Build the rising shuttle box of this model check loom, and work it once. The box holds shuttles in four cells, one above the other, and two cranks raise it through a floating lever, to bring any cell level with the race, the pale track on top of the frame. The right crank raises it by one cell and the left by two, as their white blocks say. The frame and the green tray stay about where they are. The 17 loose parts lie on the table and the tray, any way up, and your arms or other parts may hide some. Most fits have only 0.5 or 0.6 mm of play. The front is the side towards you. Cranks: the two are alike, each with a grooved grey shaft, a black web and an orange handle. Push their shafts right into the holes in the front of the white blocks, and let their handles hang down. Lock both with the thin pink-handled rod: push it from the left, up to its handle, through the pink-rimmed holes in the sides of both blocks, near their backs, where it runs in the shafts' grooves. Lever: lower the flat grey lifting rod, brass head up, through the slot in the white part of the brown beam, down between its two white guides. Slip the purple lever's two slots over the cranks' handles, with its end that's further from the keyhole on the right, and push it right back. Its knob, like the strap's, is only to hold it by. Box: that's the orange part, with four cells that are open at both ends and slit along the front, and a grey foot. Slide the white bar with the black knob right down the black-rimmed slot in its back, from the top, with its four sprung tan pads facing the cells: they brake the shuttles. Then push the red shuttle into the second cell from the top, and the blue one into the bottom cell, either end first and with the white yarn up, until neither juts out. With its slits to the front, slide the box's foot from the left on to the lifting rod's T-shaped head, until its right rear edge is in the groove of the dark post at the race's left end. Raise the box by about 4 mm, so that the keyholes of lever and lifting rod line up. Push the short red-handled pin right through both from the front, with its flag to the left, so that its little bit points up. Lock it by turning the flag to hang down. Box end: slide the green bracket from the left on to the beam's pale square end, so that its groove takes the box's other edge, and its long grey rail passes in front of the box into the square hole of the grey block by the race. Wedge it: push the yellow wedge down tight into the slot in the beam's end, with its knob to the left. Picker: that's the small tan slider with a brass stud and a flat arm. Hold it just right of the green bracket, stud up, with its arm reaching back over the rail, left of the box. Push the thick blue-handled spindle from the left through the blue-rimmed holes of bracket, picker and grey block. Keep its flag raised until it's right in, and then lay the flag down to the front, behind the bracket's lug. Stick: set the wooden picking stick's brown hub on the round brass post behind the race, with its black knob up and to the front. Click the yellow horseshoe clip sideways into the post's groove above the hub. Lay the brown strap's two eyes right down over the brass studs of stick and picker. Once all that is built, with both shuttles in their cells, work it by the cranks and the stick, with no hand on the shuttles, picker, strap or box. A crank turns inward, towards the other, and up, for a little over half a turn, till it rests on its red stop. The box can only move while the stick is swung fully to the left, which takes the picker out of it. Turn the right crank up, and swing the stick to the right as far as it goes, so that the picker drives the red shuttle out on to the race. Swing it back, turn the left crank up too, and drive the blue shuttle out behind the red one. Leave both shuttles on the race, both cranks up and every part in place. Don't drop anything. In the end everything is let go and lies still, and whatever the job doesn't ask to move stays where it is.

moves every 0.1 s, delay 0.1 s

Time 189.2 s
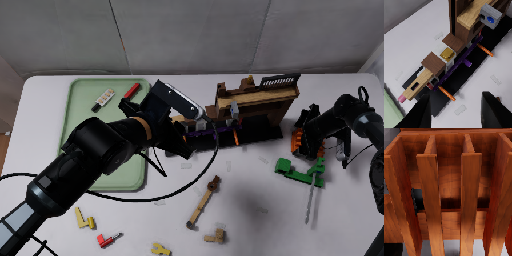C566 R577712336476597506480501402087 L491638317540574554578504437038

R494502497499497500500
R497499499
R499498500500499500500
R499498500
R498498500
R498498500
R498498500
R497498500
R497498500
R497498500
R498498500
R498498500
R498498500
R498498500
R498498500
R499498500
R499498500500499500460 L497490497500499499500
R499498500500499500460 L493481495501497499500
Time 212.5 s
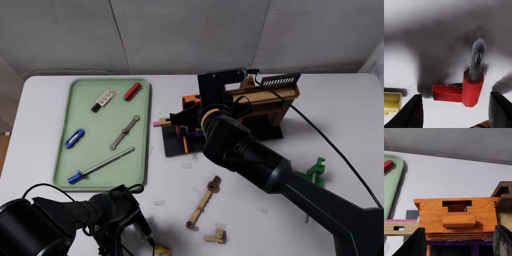C566 R504650334488570570598499517051 L437713263458586473551498414050

hold
hold
hold
hold
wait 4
L499501500500501501460
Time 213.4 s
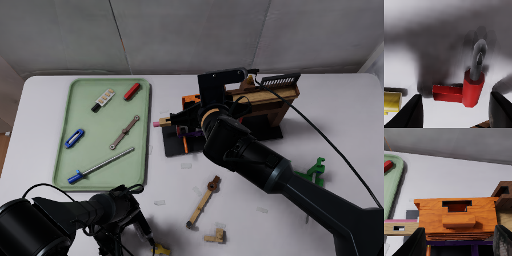C566 R504650334488570570598499517051 L437713263458587473552499415050

L500501500500501501460
L501501499500500500465
L501501498500499499468
L501501498500500499468
L502501499500500499468
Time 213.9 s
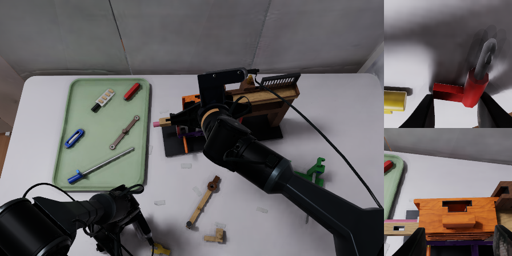C566 R504650334488570570598499517051 L437713264457586474551500414033

L505487499500496499490
L508474500501493498490
L512473498502482497490
L513476496502474498490
L516483495502467498490
L518488495502463498490
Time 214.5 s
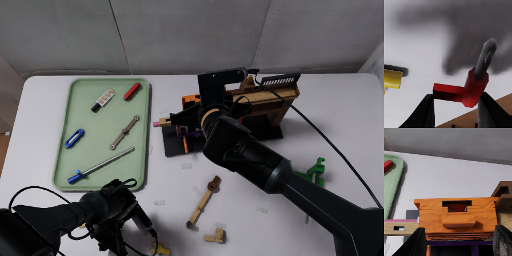C566 R504650334488570570598499517051 L440708264464588469566500425033

L520491497501462498490
L521492499500462499490
L522491502500462499490
L523491503499461499490
L523491506498461498490
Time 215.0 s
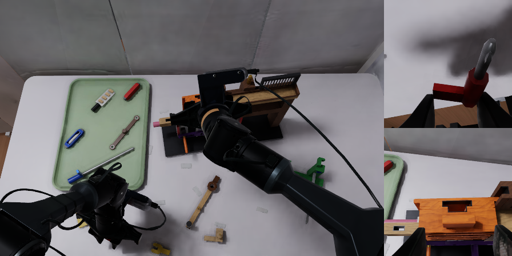C566 R504650334488570570598499517051 L447707264485590459595501468033

L524490508497462498490
L524490510497464498490
L523490511496466498490
L521491512496469498490
L519492513496472497490
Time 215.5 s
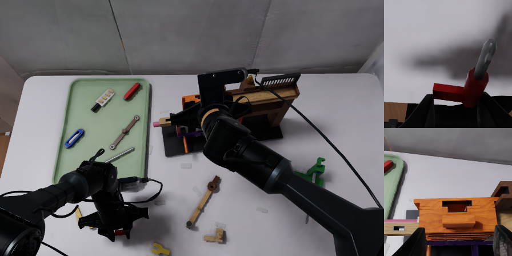C566 R504650334488570570598499517051 L454706268509589455598500518033

L517496513496475497490
L516500514497476497490
L513508511498484498490
L510513509500491498490
L507509506500496498490
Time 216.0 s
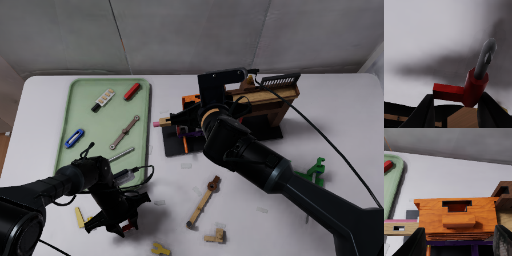C566 R504650334488570570598499517051 L458708272523587456588500547033

L505502504501498498490
L504497502
L504495502
L504495501
L504495501
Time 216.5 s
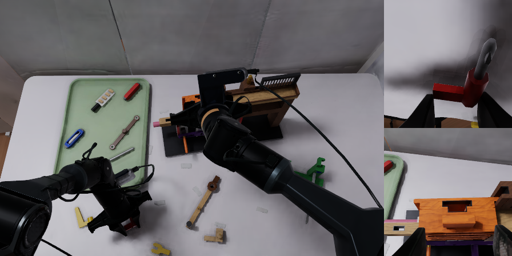C566 R504650334488570570598499517051 L459711273524587457587500549033

L504495501
L504495501
L504495501
L504495500
L503495500
L502496500
L501496500
L501496500
L501496500
L501496500
L501496500
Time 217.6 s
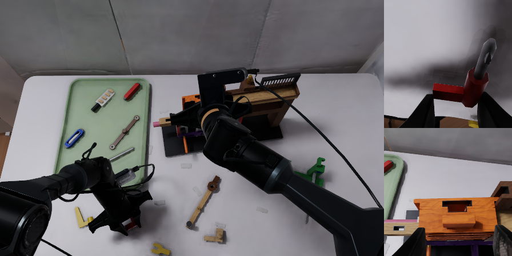C566 R504650334488570570598499517051 L459711273525587457587499550033

L501497500
L501498501
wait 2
L501502501500498500490
L501505501500496500490
L501506501500496500490
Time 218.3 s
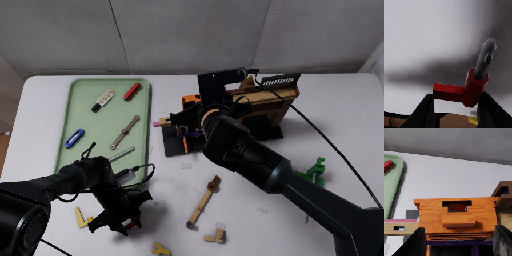C566 R504650334488570570598499517051 L460710273526587457586499550033

L500509500500496500490
L499512498500495501490
L499511498500496501490
L499509498
L499506499
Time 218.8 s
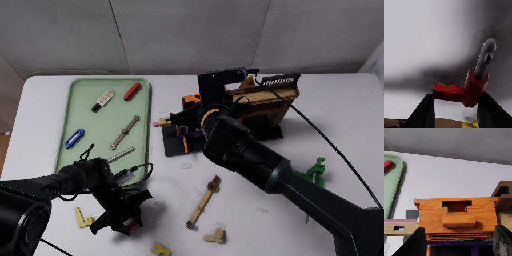C566 R504650334488570570598499517051 L460712273529587459584498555033

L498505498
L498505498
L498505498
L498505498
L498505498
L498505498
L498503498
L499502499
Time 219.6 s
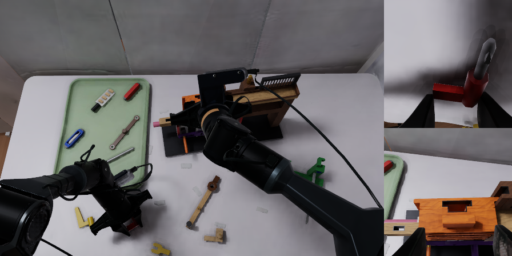C566 R504650334488570570598499517051 L460713273528587459583499555033

hold
hold
L500500500499500500514
L500500500499500500513
L500500500500500500510
hold
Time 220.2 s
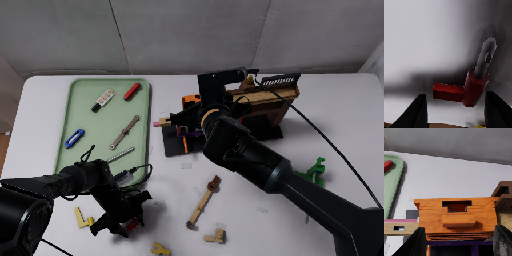C566 R504650334488570570598499517051 L460713273528587459583499556044

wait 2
L495484508
L491468516
L490469508502513501500
L490477494502525503500
L490491480501533504500
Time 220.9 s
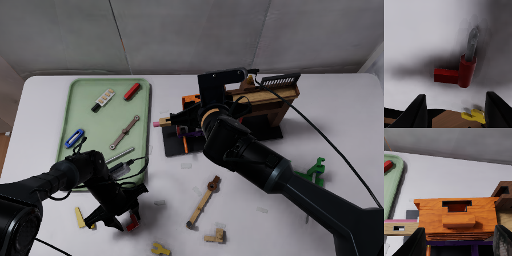C566 R504650334488570570598499517051 L457706276526587459586498551044

L490497475501536505500
L489500478501537504500
L488501479501538504500
L487501482501538504511
L486501484501538504511
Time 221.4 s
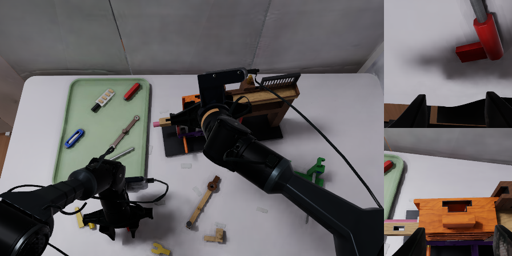C566 R504650334488570570598499517051 L455706267499589454600503503047

L486500488500538504505
L486499491500538504500
L486498493500539504500
L486497494500539505500
L487496497500539505500
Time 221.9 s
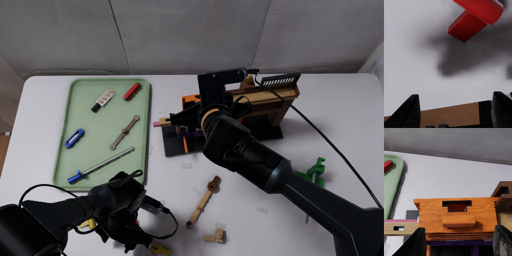C566 R504650334488570570598499517051 L451707262473589462588506452054

L489496500500538505500
L490495502499538505500
L491495504499538506500
L493494506500538506500
L495493507500539506500
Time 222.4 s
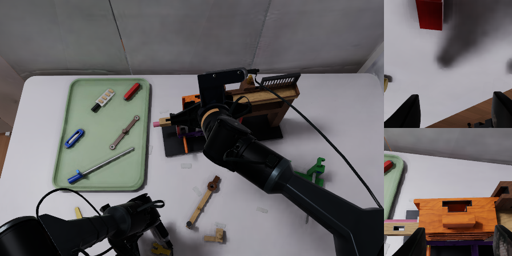C566 R504650334488570570598499517051 L448707262453586482551509414055

L498492509500538507500
L500492510500538507500
L502492511500538507500
L503492510500538508500
L507491511500538508500
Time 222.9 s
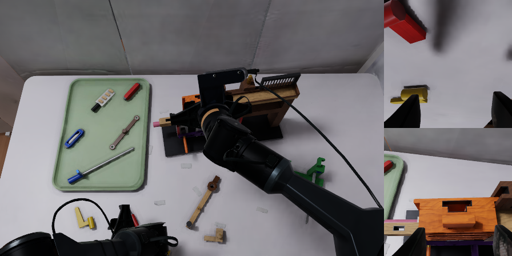C566 R504650334488570570598499517051 L448706264444583509499510400055

L509491511501537508500
L511491511501536508500
L512491510502534508500
L513491509502532507500
L514491508502530507500
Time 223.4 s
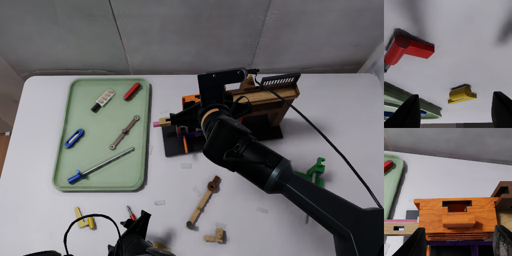C566 R504650334488570570598499517051 L452704267448578536450506414055

L514492507503527507500
L515493506503525506500
L515494506503524506500
L514495505503524506500
L510502506502519505500
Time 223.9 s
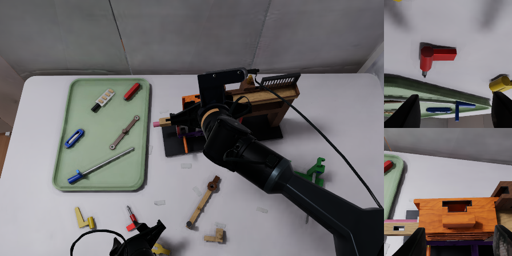C566 R504650334488570570598499517051 L457702269459573554422503437055

L507509508502515504500
L504508506501509502500
L503504503501505501500
L503501502
L502500501
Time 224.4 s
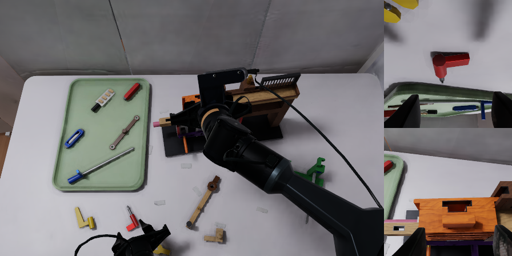C566 R504650334488570570598499517051 L459704271464571560414499450055

L502500501
L502499501
L502499501
L502499501
L502499501
L502499501
L502499501
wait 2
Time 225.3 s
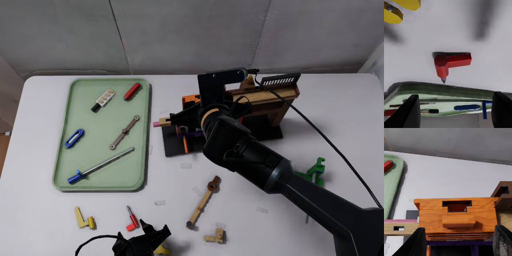C566 R504650334488570570598499517051 L459704271465571561413499450055

hold
L498510505
L495520510
L494523511
L495521510500499498500
L496515507
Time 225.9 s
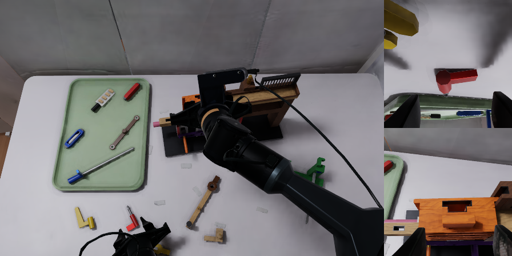C566 R504650334488570570598499517051 L458710274465570562413499451055

L497511505
L497506503
L498503501
L498502500
L498501500
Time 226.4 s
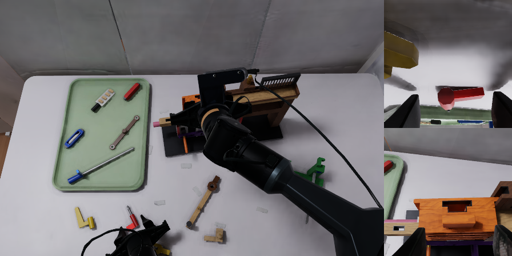C566 R504650334488570570598499517051 L458713275466571562413501451055

L498501500
L498501500
L498501500
L498501500
L498501500
L498501500
L498501500
hold
hold
L497501500
L496501500
L497501500
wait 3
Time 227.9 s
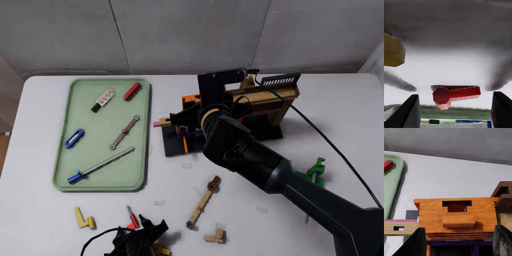C566 R504650334488570570598499517051 L457713275466570562413501451055

L500501500499500500460
L500501500499500500460
L501501499500500499461
L501501499500500500469
L501501499499501500469
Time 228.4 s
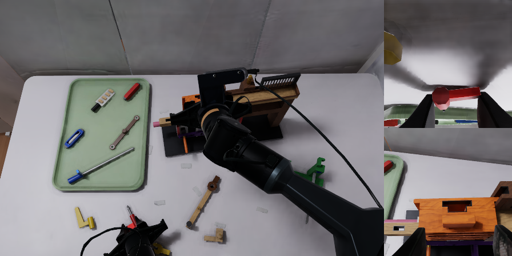C566 R504650334488570570598499517051 L457713276465571562413501450032

L501501499499501500469
L505488501
L510475502
L530473511499505502490
L547476519499508504490
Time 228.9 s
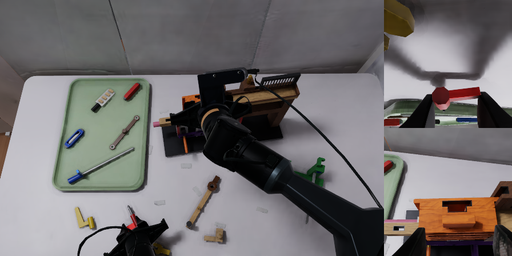C566 R504650334488570570598499517051 L458710276466572561413501451032

L561483528499512504490
L565487533499514505490
L563490538499514506490
L562489541500514506490
L558487546501514507490
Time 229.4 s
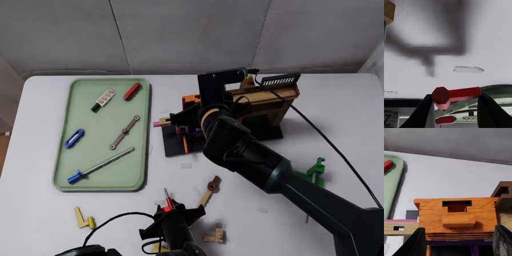C566 R504650334488570570598499517051 L483706288474574563406497465032

L555485549502514507490
L546484552503512507490
L539484552504511507490
L524486547504508506490
L513488542503505505490
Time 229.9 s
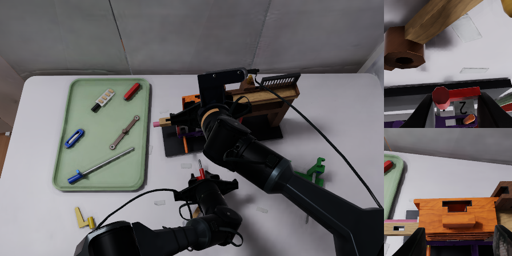C566 R504650334488570570598499517051 L503704308481572567402492481032

L503489534502503504490
L500490528502502503490
L501491517502502502490
L504492508
L507493503
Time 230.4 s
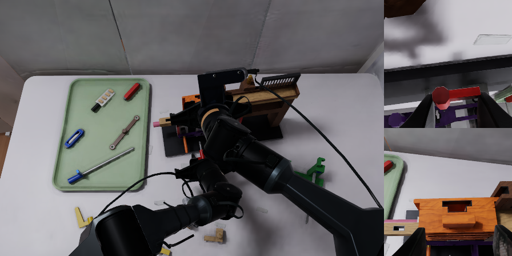C566 R504650334488570570598499517051 L502703320479570568402487482032

L507492502
L507492502
L506492502
L506492502
L506492502
L506492502
L506492502
L505493502
L505494501
L505494501
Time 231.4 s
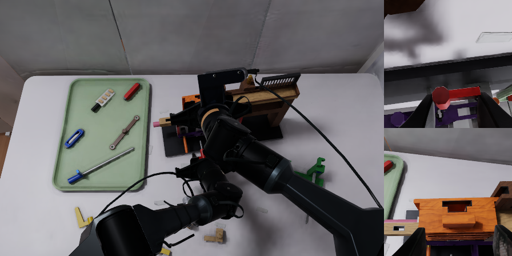C566 R504650334488570570598499517051 L503703320479570568402487483032

L504495500
L503495500
L502496500
L502496500
L501496500
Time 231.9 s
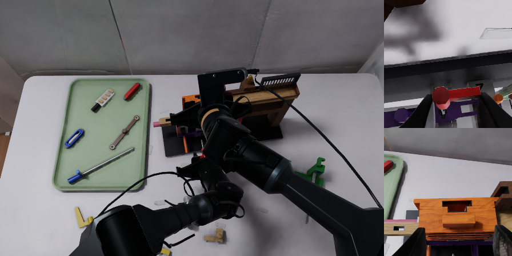C566 R504650334488570570598499517051 L504702321480570569402488484032

L501496500
L501497500
L501497500
L501497500
L501497500
L501496500
L501497499
L501497500
L501497500
L500497500
L500498500
L500498500
L500497500
L500497500
L500498500
L500498500
L500498500
R500504505 L500498500
R500508508 L500498500
R499511512 L499498500
R498511513 L499498500
R497510514 L499498500
R497510514 L499498500
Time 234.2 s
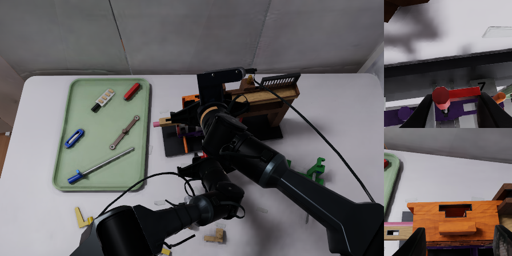C566 R504654337489571569599498517051 L504702321480570569402488485032

R497505511 L499498500
R498502506 L499498500
R499499503
R499498502
R499498502
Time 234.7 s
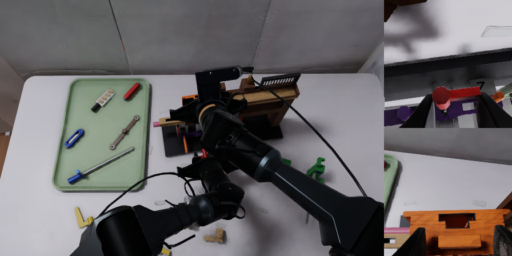C566 R504656340489571570599498517051 L504702321480570569402487484032

R499498502
R499498502
R499498502
R500498502
R499498502
R500498502
R500498502
R499499501
R500499501
R499499501
R499499501
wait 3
R500499501501500501460
R500499501501500501460
R501500500500500500465
R501500500500500500471
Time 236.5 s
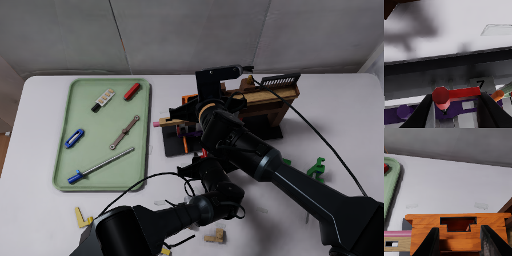C566 R503656340488570570599499517030 L504702321480570569402487484032

R501500500500499500471
R501500500500500500471
R503496498
R505491496500501501490
R505492497
R505492497
R503497498
R502500499500500500490
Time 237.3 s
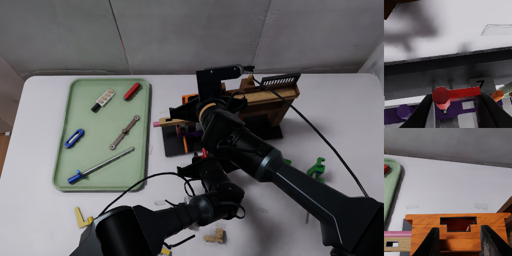C566 R504655340488570570599500517030 L504702321480570569402487484032

R501501500
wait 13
R502497499499500499490
R503495498
R503495498
R503496499
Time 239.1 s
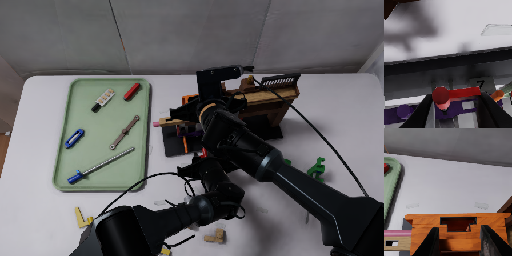C566 R504656340488570570598500517030 L504702321480570569402487484032

R502496500
R500496501500500500490
R501496501
R501496500
R501496500
R501496500
R501496500
R501496500
R501497500
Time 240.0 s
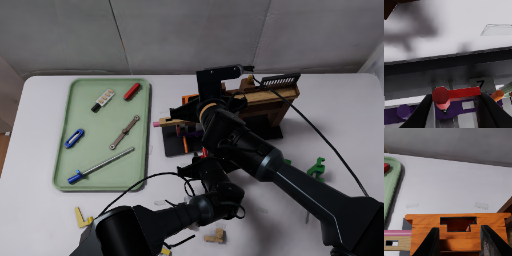C566 R504656340488570570598500518030 L504702321480570569402487484032

R501497500
hold
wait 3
R502496500
R503493500
R502494500
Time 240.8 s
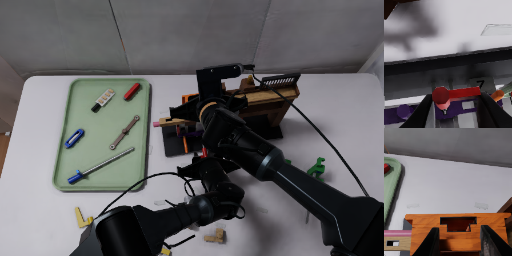C566 R504655340488571570598500518030 L504702321480570569402487484032

R502495501
R501500501
R500504501
R500504500
R501504500
R501504500
R501503500
R501504500
R501504500
R500504500
R501504500
R501504500
R501504500
R501504500
R501504500
R501503500
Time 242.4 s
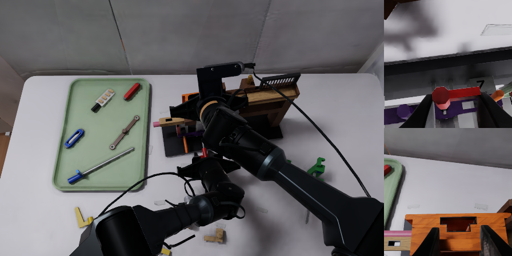C566 R504654340487570570598500518030 L504702321480570569402487484032

R500503500
R501503500
R501503500
R501504500
R502506500
R502506500
R502505500
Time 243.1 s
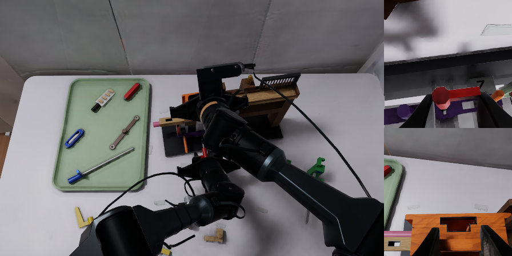C566 R504654340487570570598500518030 L504702321480570569402487484032

R501504500
R501503501
R501503501
R501503501
R501503501
R501503500
R501503501
R501503501
R501503501
R501503501
R501503501
R501503501
R500503500
R500502501
R500502501
R500502501
R501504501
R501506501
R501506501
R502506501
R502505501
R501503500
R502503500
R502503500
R501503500
R502503500
R502503500
R501503500
R501503500
R502503500
R501503500
R501503500
R501503500
R501503500
R501503500
R501503500 L500500502
R501503500 L500500504500500499490
R501502500 L499500507500501498490
R501502500 L499500508
R501502500 L500501507
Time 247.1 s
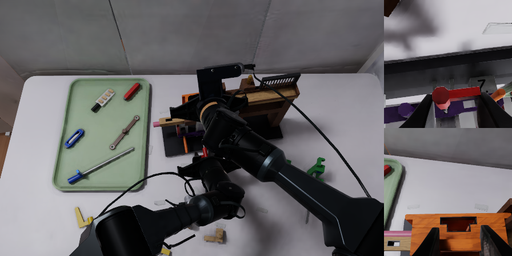C566 R504654340487570570598500518030 L504701321481570569402488484032

L500501505
L500501503
L501501502
L502501502
L502501502
L501501502
L501502502
L501502502
L501501502
L501502501
L501502501
L501501502
L501502503
L502502504
L502502504
L502502504
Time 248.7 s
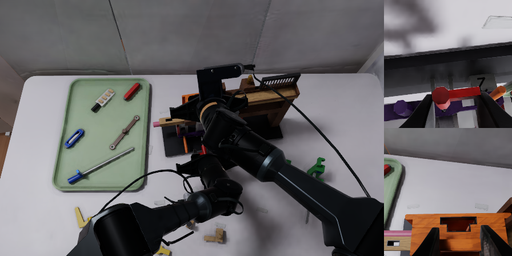C566 R504655340487570570598500518030 L504701323481570569402489484032

L501503503
L501503502
L501503502
L501503502
L501503502
L501503502
L501503502
L501502501
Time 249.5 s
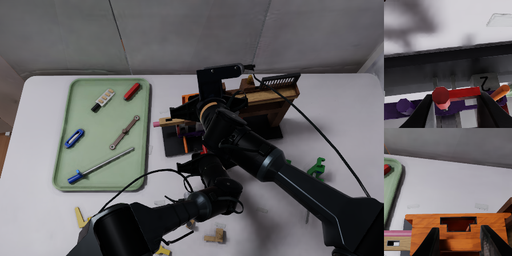C566 R504655340487570570598500518030 L504701323482570569402490485032

L500502500
L500502500
L500502500
L500502500
L500502500
L500502500
L500502500
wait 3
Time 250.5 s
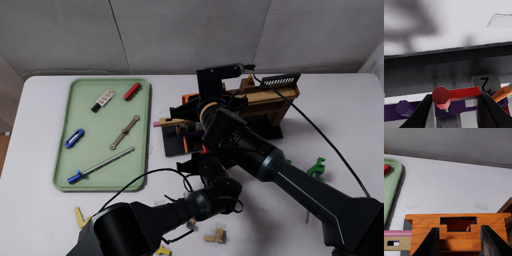C566 R504655340487570570598500518030 L504701323482570569402489485032

hold
L500501493
L501501486
L500501488
L500500491
L498498498
L497497503
L497497506
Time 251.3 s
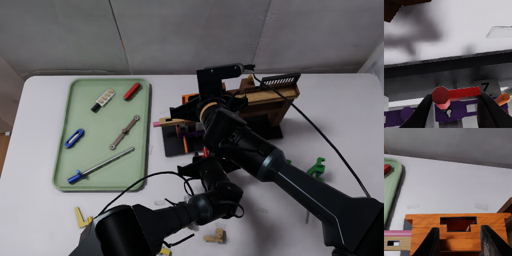C566 R504655340487570570598500518030 L505702321482570569402489486032

L497497508
L498497507
L499498504
hold
hold
hold
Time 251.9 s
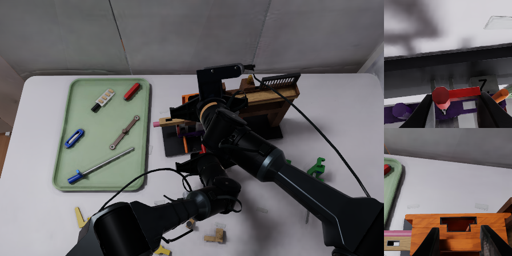C566 R504655340487570570598500518030 L503702324482570569402489485032

L501499500
L502498500
L502499500
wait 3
L500501492
L500501486
L500501487
